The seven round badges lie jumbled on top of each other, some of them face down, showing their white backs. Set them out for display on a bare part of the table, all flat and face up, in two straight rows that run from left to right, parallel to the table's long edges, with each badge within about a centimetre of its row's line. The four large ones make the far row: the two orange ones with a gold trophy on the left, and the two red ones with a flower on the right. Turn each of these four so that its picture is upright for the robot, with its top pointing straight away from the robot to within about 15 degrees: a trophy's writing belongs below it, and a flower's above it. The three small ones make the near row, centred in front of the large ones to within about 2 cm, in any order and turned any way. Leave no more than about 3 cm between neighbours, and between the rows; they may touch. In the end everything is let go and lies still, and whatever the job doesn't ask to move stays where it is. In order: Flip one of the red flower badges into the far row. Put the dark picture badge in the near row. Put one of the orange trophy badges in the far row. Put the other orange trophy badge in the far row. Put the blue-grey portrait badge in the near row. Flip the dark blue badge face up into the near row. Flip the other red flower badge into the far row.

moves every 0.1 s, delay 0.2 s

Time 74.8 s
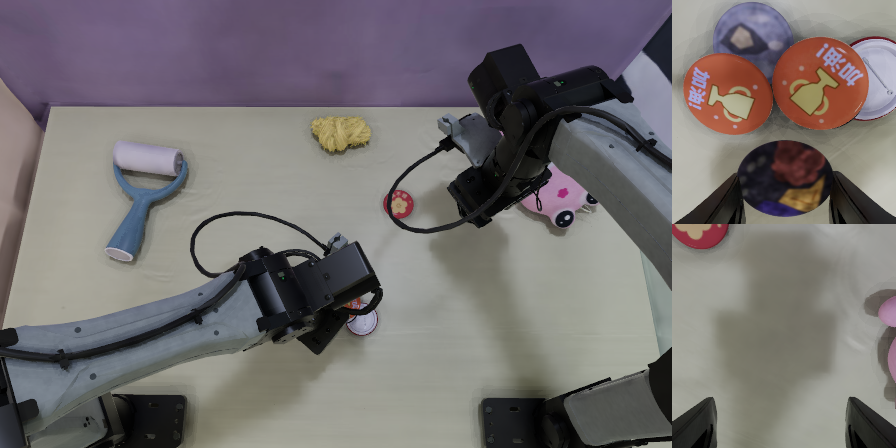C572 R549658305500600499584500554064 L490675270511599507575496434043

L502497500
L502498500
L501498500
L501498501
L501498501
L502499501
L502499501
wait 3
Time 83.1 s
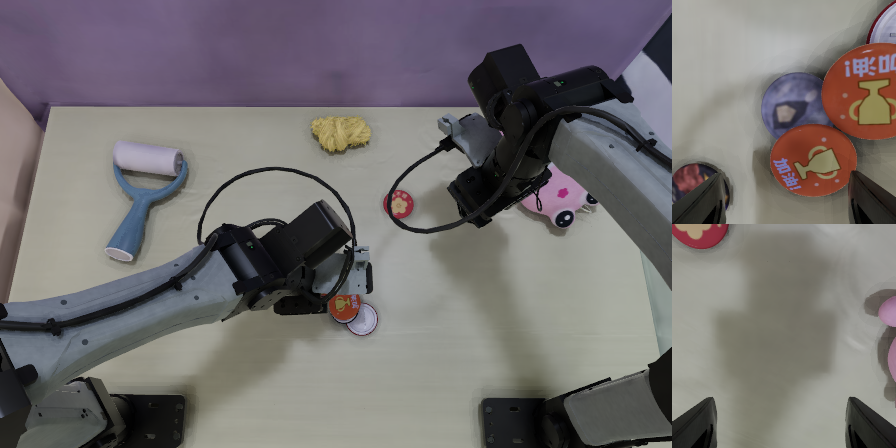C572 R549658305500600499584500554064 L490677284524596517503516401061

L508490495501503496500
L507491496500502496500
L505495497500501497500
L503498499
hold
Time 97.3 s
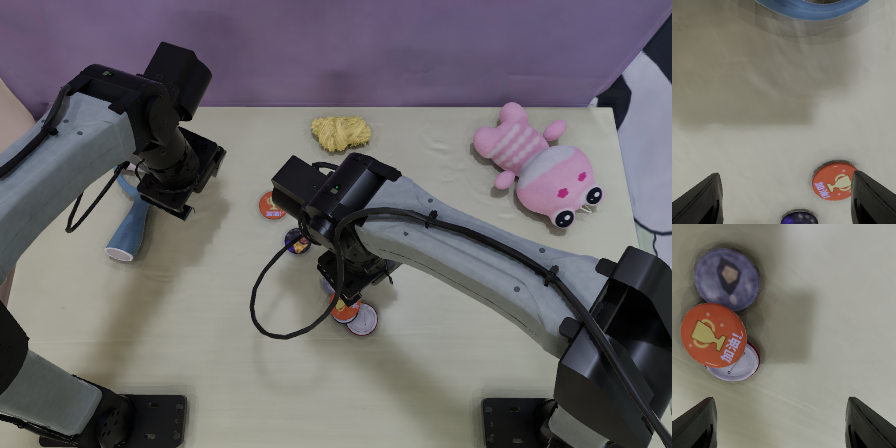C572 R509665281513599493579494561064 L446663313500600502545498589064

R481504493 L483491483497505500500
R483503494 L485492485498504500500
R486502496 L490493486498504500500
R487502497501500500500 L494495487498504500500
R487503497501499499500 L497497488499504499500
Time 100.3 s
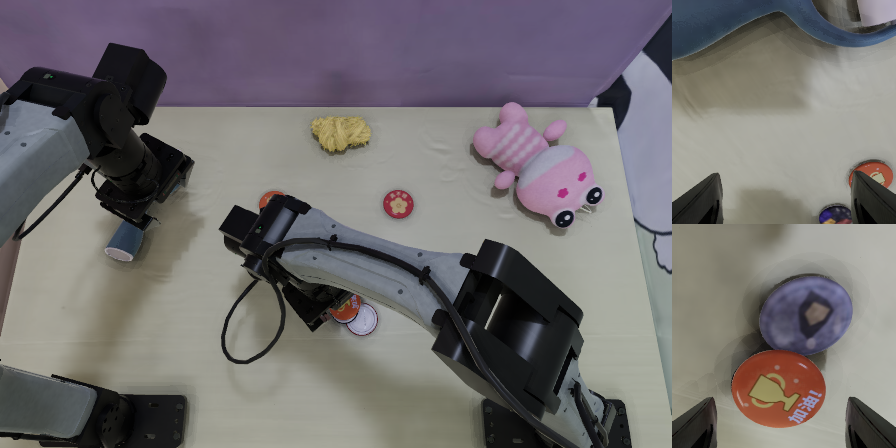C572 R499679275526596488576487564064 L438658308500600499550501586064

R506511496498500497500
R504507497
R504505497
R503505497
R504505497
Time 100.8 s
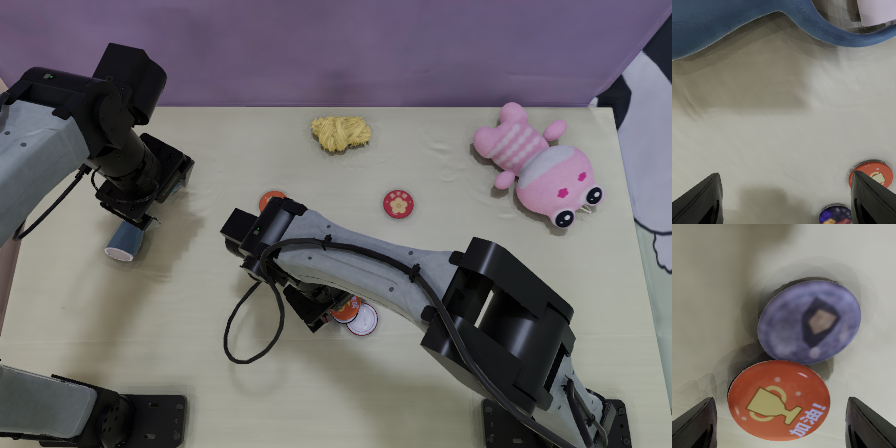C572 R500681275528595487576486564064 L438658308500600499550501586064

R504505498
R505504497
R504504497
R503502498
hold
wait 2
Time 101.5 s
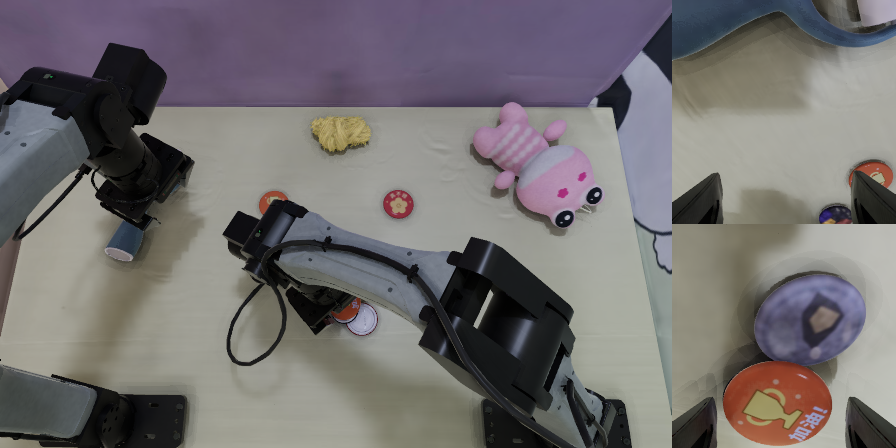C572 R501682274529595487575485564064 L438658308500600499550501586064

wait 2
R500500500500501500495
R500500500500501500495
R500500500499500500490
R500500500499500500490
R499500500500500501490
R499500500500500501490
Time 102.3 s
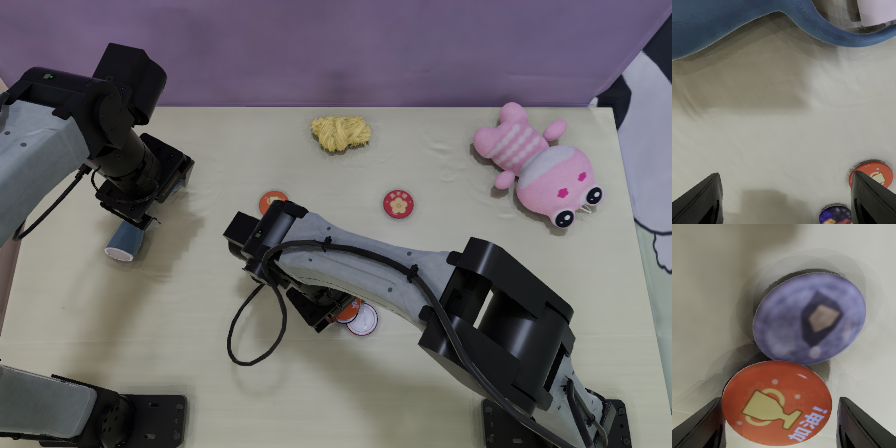C572 R501682274530595487576485564054 L438658308500600499550501586064

R500500500499500500491
R500500500499500500492
R500500500500500500495
R499500501500500501505
R498493502501500502500
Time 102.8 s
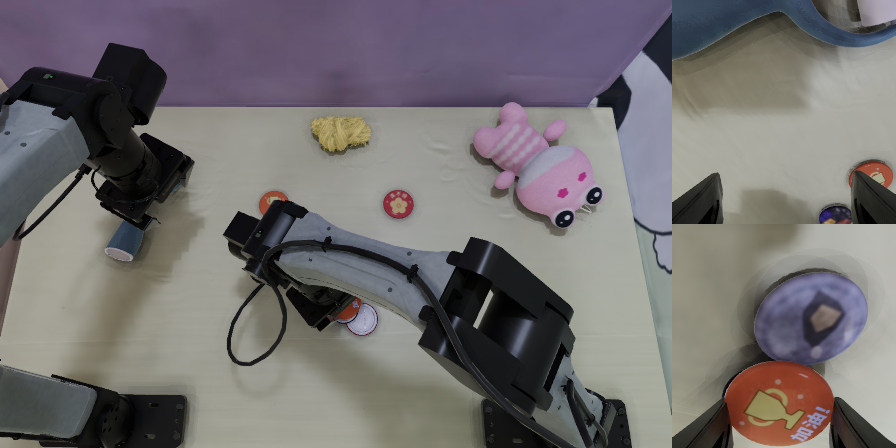C572 R501682274530595487576485564049 L438658308500600499550501586064

R496486503502500504500
R494477504504500507500
R491469506506500510500
R491469506505500510500
R494475504504500508500
R496484503503500505500
R497487502502500504500
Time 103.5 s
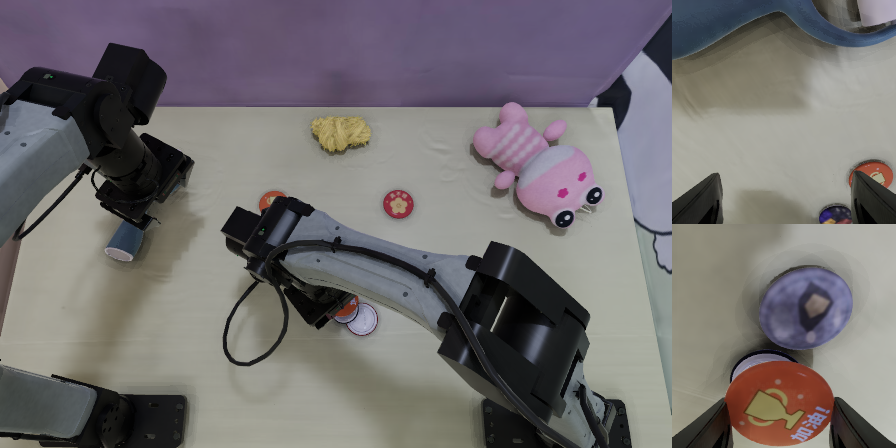C572 R500678275525596489576487563049 L438658308500600499550501586064

R497487502502500504500
R497487502502500504500
R498488502502500504500
R499491502
R500496501
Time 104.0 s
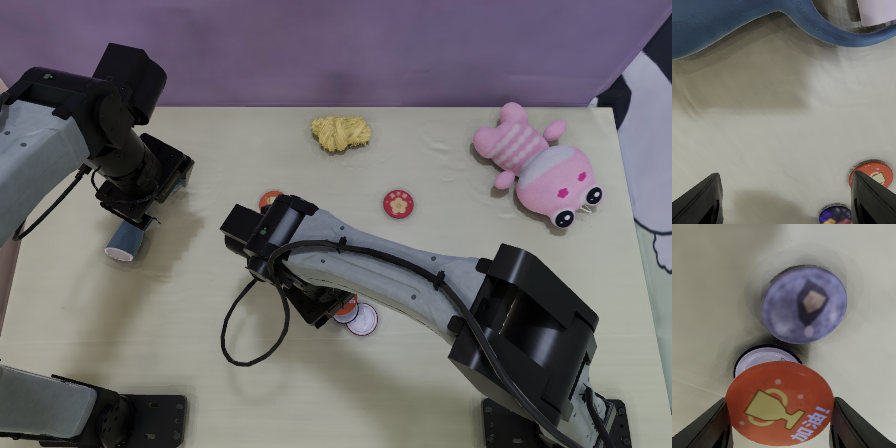C572 R499676275523597490577488563049 L438658308500600499550501586064

hold
hold
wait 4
R498497504502508500500
R496493508504516501500
R493491513506522501500
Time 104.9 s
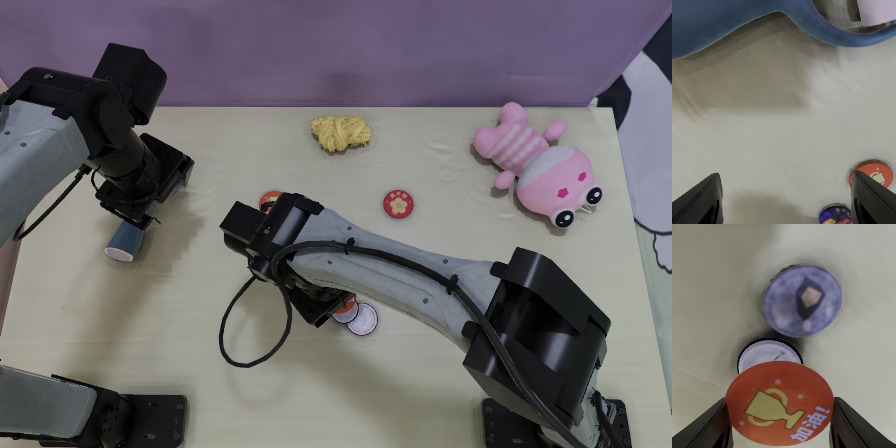C572 R499674275521597492577489563049 L438658308500600499550501586064

R490489520507527503500
R488489527508529503500
R490492529507530502500
R490496531506530502500
R491503531505530501500
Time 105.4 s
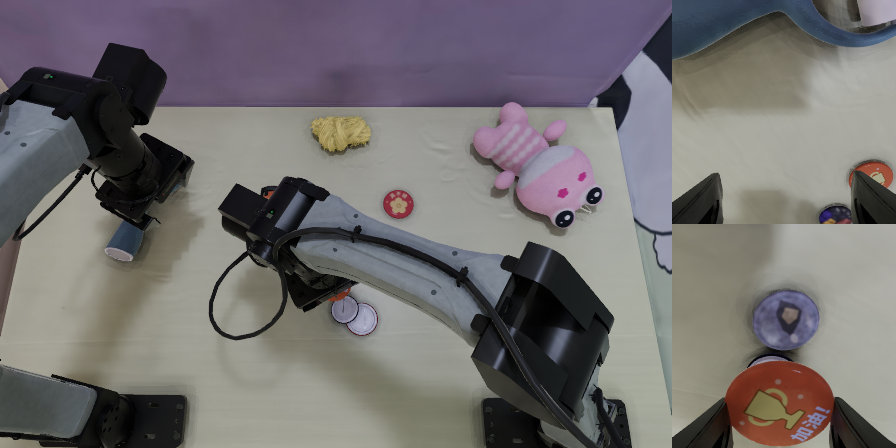C572 R496670280516599494590488542049 L438658308500600499550501586064

R492507531504530500500
R492508530503530500500
R492508529503530500500
R492509529503530501500
R493510527503530501500
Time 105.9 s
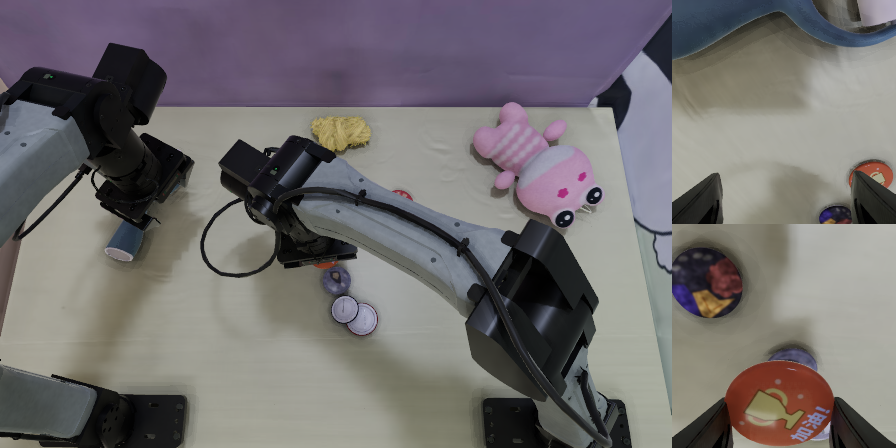C572 R493669292510599497599491508049 L438658308500600499550501586064

R493511527502530501500
R493512526502530501500
R493512526502530502500
R495513524502530502500
R495513523502530502500
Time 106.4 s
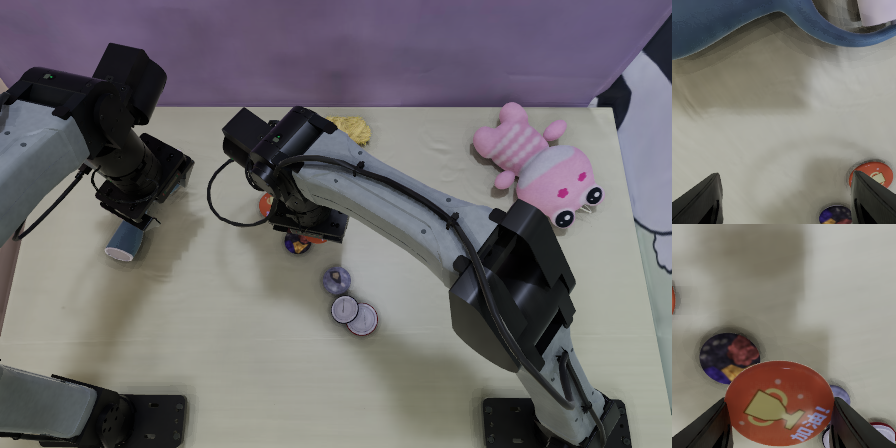C572 R491670301506600498596494474049 L438658308500600499550501586064

R494514523502530503500
R494515522502531503500
R495515521501531503500
R495516520501531503500
R495516519500531503500
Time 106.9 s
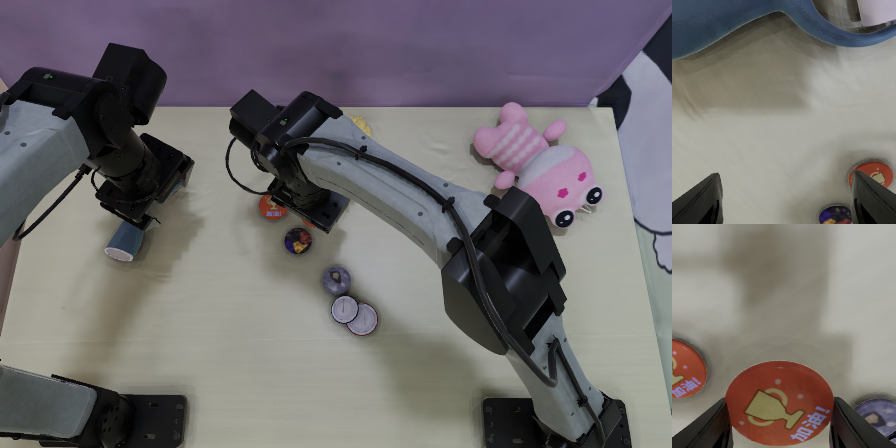C572 R489673308501600500582499443049 L438658308500600499550501586064

R496517518500531503500
R497519517500527503500
R498521515499522502500
R501520510498516500500
R503523505497510498500
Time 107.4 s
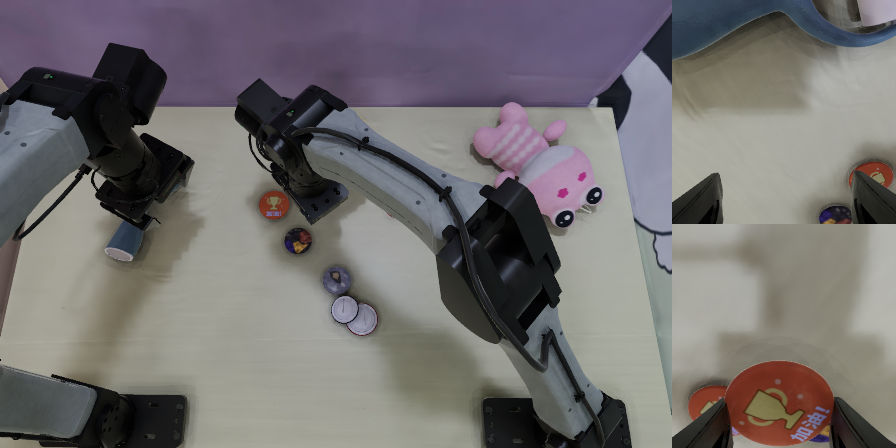C572 R487676314496600503559505419049 L438658308500600499550501586064

R503523503497506498500
R504523501497504497500
R506524500496504496500
R507527499495504495500
R508528498495503495500
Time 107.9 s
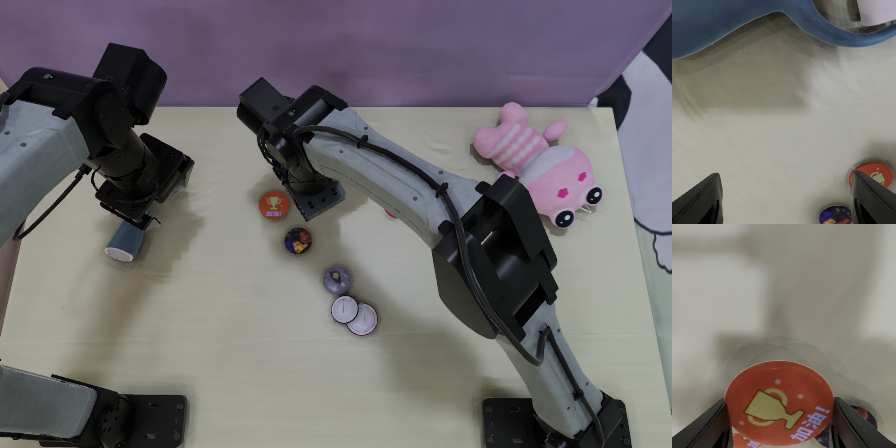C572 R486678316494600504552506415049 L438658308500600499550501586064

R507526499495503495500
R507521499496503496500
R506519500497503496500
R506517500497503497500
R506516500497503497500
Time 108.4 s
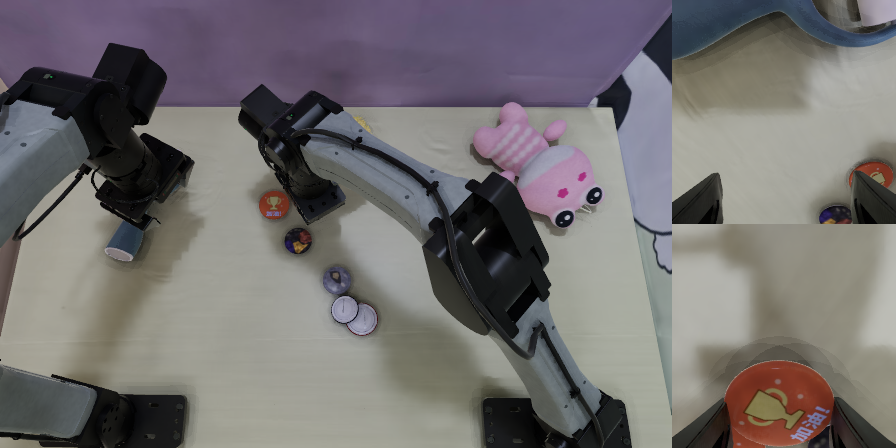C572 R487681315496600501552503414049 L438658308500600499550501586064

R506517500497503496500
R506517500497503496500
R505514501498502497500
R502506503
R501501503
R502501502
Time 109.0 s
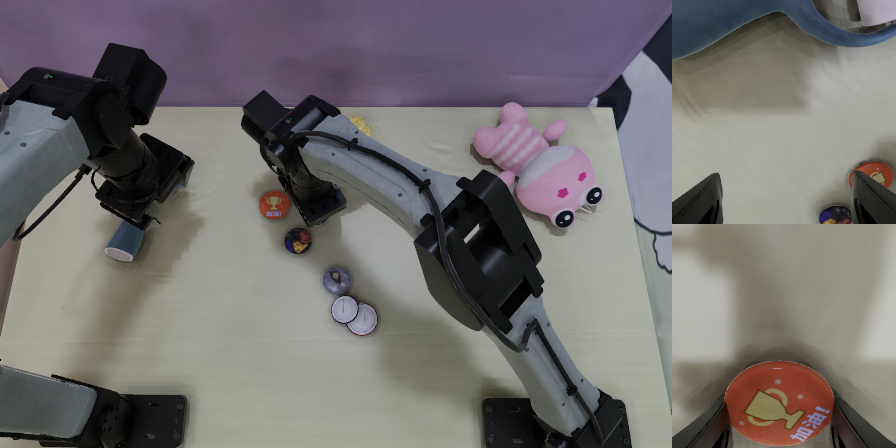C572 R488685315499600499550500414049 L438658308500600499550501586064

R501501503
R501501502
R500501502
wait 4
R501501500500500499519
R501501500500500499519
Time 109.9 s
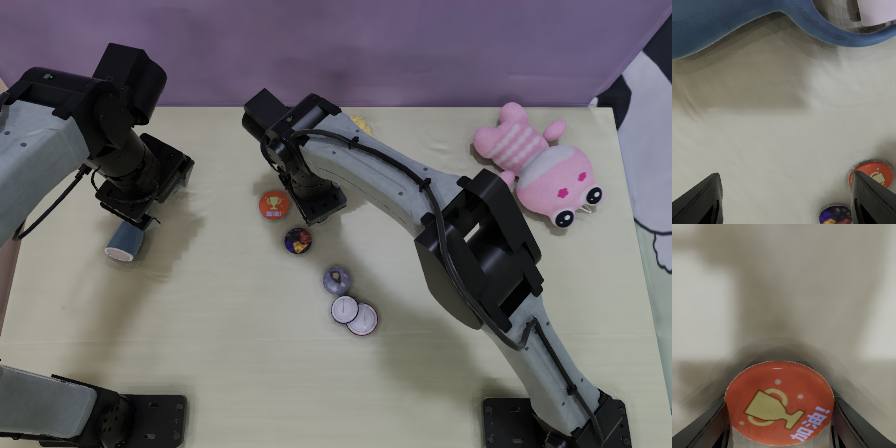C572 R488685315498600499549500413049 L438658308500600499550501586064

R500500500500500500511
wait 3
R499493500501500501500
R498487502502500502500
R497479503503500504500
R496472504505500505500
R497464495505492505495
R499456486505485505495
R501453473506479505495
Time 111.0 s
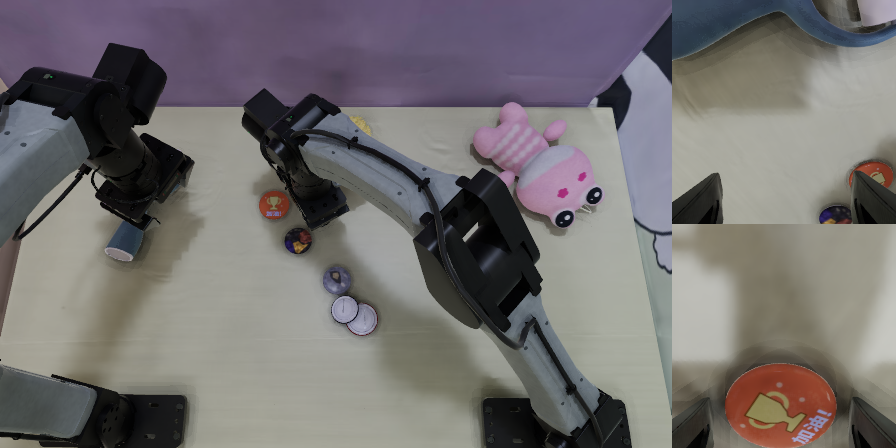C572 R488685315499600500550500413066 L438658308500600499550501586064

R502456464506476505500
R499466467505480504500
R499474463504478504500
R502480461504477503500
R503481469504481503500
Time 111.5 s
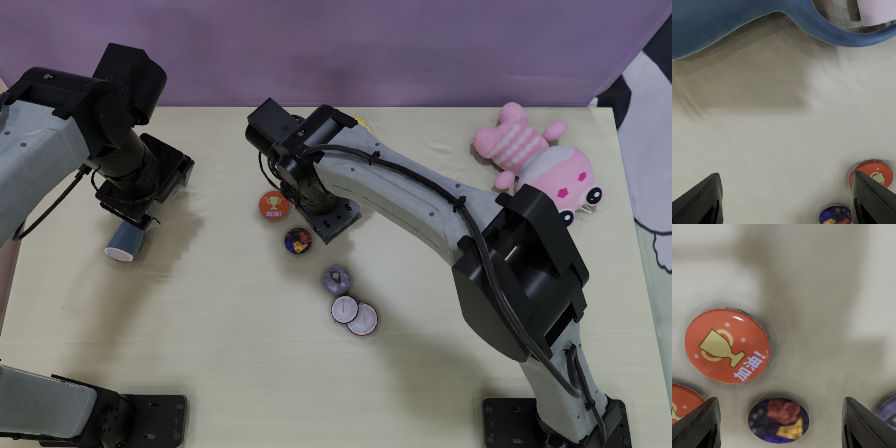C572 R491677306497600502565503424061 L438658308500600499550501586064

R500481471505480504500
R501483473505480504500
R502485473504481503500
R500486476504481504500
R500488480504482504500
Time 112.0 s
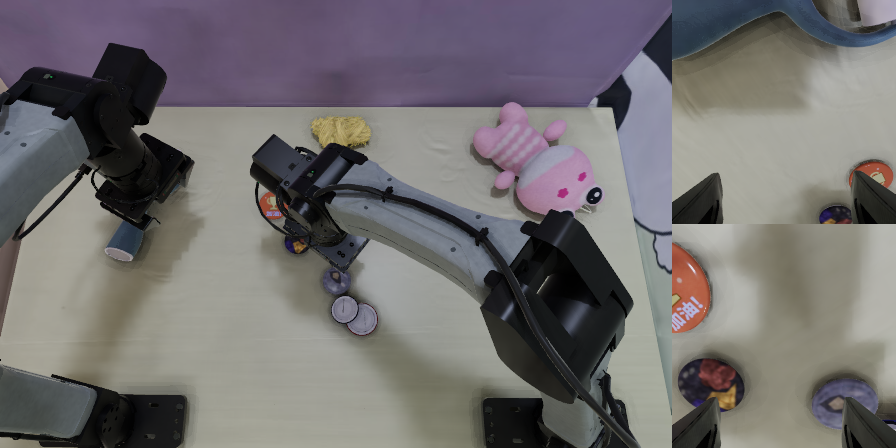C572 R494677295497600502580504440061 L438658308500600499550501586064

R501489481504483504500
R500488483504484504500
R499488485504485504500
R498489487504486504500
R498490488504486504500
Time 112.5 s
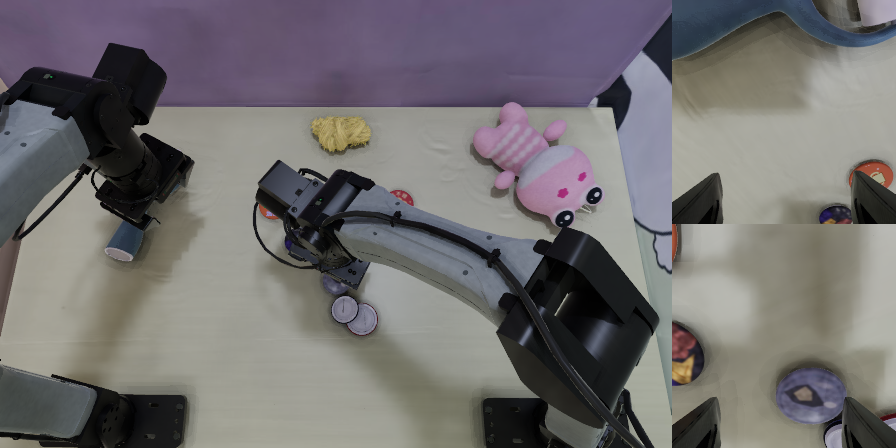C572 R496678290496600503589505454061 L438658308500600499550501586064

R499491488504485503500
R498490489504486503500
R497487491503489504500
R497485493503492504500
R496484494503494504500
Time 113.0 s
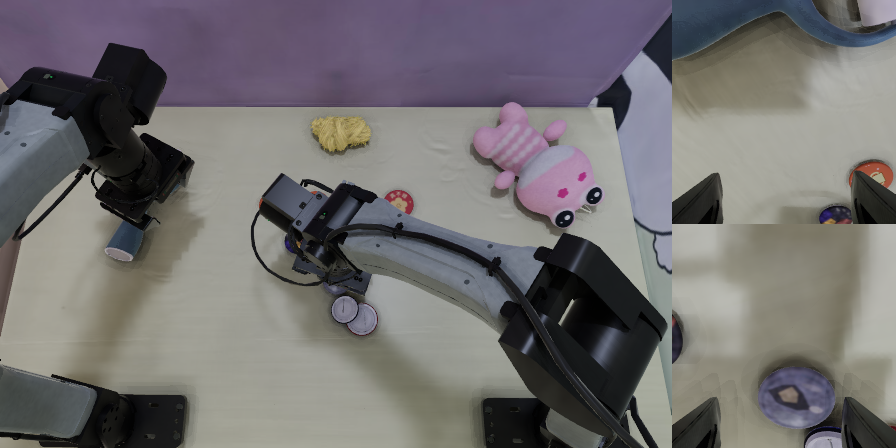C572 R496680287496600503594505466061 L438658308500600499550501586064

R496484494503495505500
R496485494503496504500
R496485494503496504500
R496487495502497504500
R498492497501498502500
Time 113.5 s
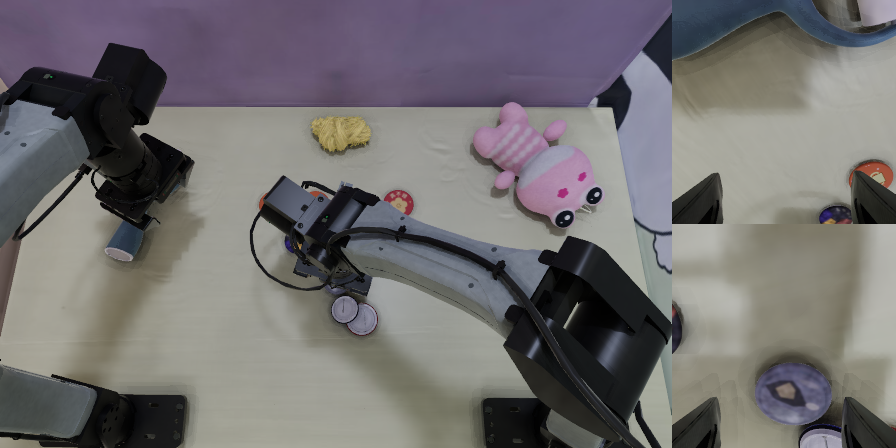C572 R496679286494600504595507470061 L438658308500600499550501586064

R499497498
hold
hold
hold
hold
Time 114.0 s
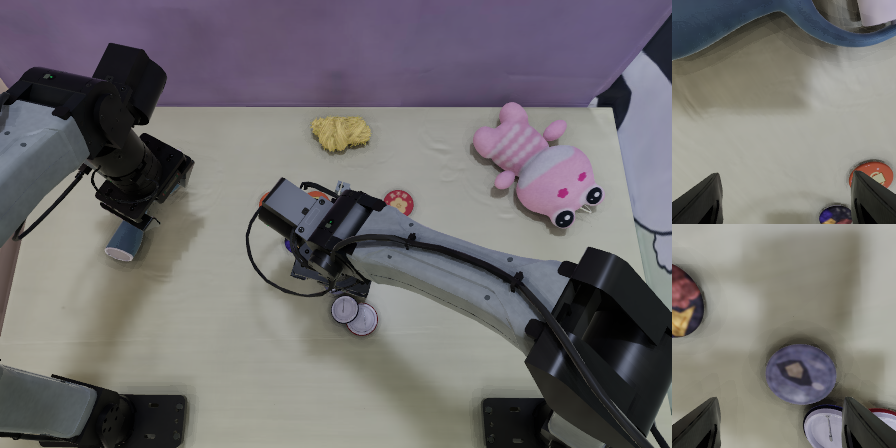C572 R495677286492600505596509472061 L438658308500600499550501586064

R501508498499496498500
R502513497498492497500
R503515497498491496500
R504519497497493495500
R505522496496496494500
R505524496496498494500
R505521496496499495500
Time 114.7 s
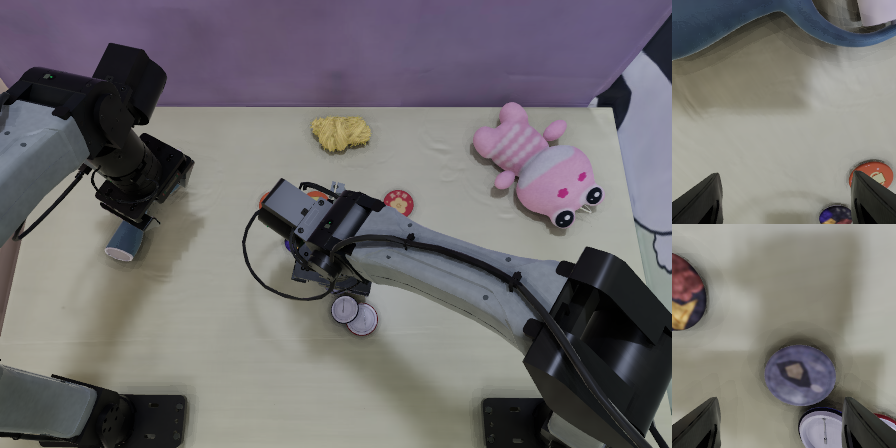C572 R495677285492600505597508479061 L438658308500600499550501586064

R505520496496500495500
R505521496496500495500
R505522496496500495500
R505519496497500495500
R504516497497500496500
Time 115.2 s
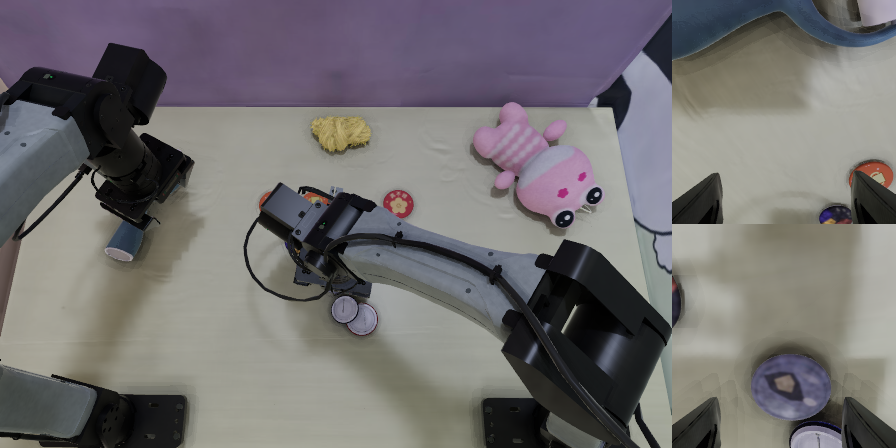C572 R496681285496600503598505480061 L438658308500600499550501586064

R504514497498500497500
R503514497498500497500
R504513498498500497500
R503512498498500497500
R502511499498500498500
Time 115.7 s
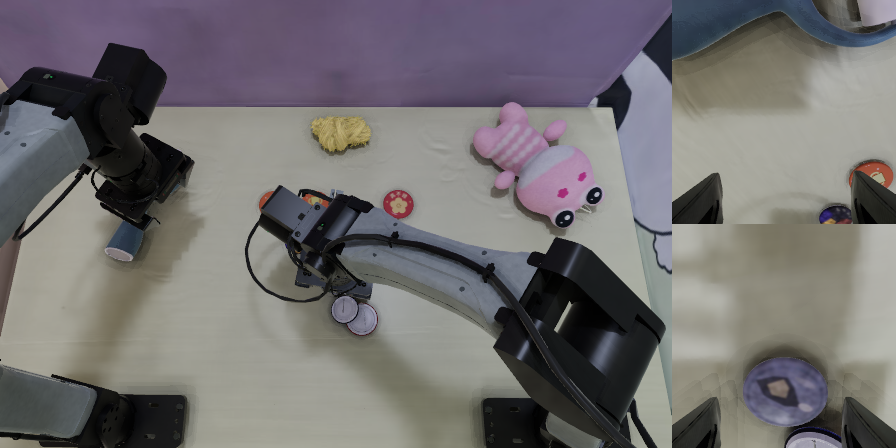C572 R497682284497600502598503480061 L438658308500600499550501586064

R501507499
R501503500
hold
hold
hold
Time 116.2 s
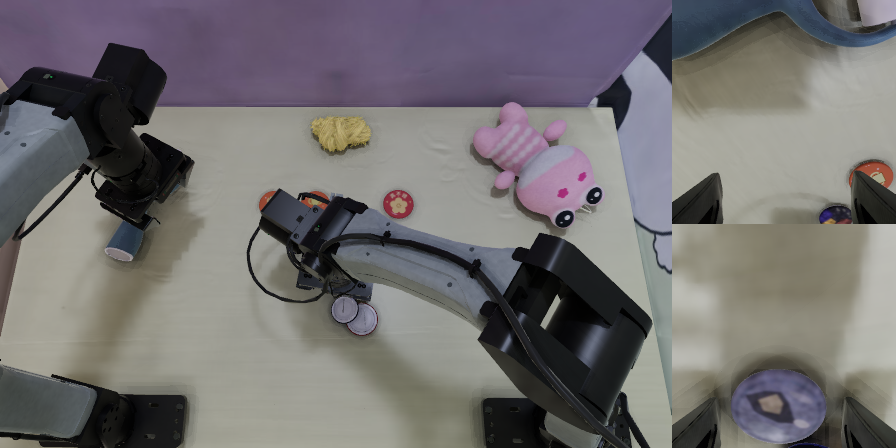C572 R497685284499600500598501481061 L438658308500600499550501586064

R500500500500500500495
R500500500500501500495
R500500500500501500490
R500500500500501500490
R500500500500500500490
R500500500500500500490
R500500500500500500491
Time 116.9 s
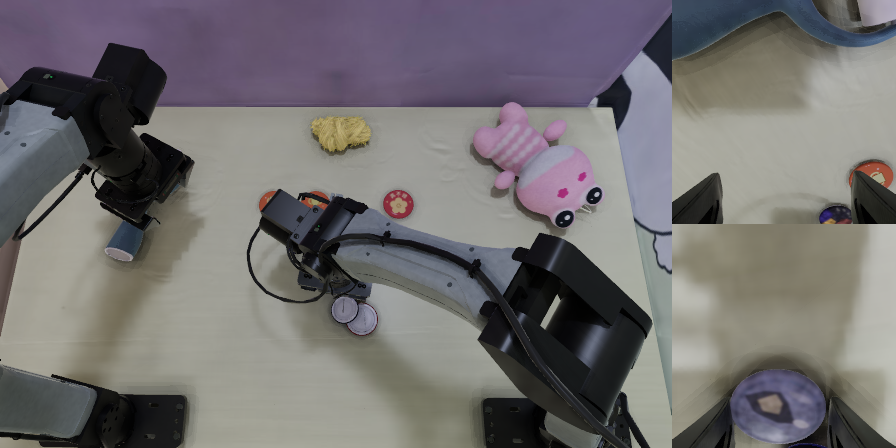C572 R497685284499600500598501481046 L438658308500600499550501586064

R500500500500500500492
R500500500500500500495
R500500500500500500495
R498493502501500502505
R496486503502500504500
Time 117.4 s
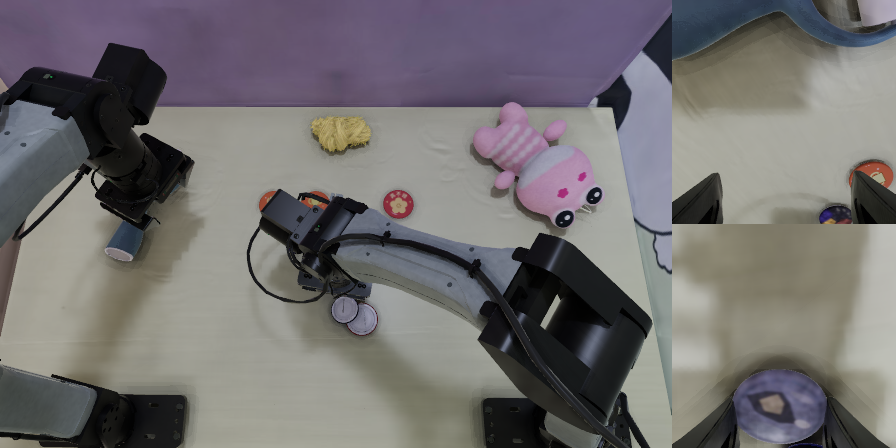C572 R497685284499600500598501481043 L438658308500600499550501586064

R493475505504500506500
R491464506506500509500
R491465506506500509500
R493471505505500508500
R495481503503500505500
R497486502502500503500
R497486502502500504500
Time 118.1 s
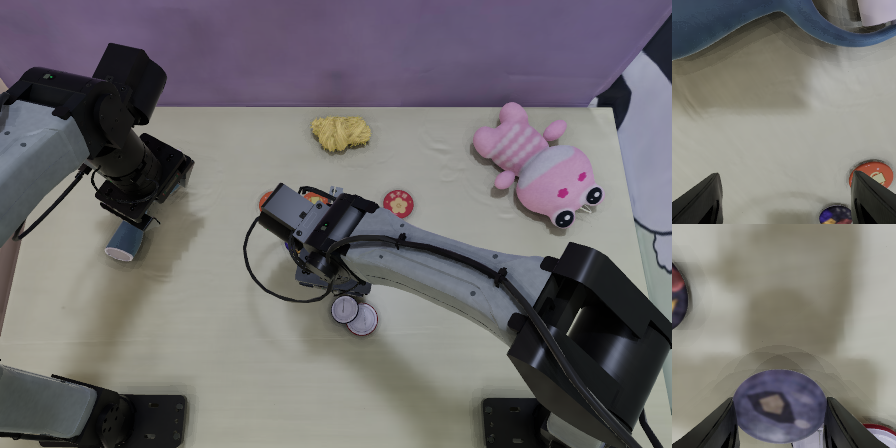C572 R496680285494600504598506481043 L438658308500600499550501586064

R497486502502500504500
R497487502502500503500
R498491502
R499496501
hold
R499498501
